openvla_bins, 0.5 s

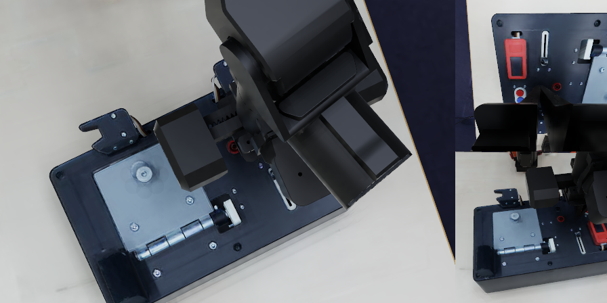R 35 -19 677, 0 22 98, -90 43 -10, 0. Camera 764, 0 -22 -98

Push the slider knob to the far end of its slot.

131 148 131 128 128 128 0
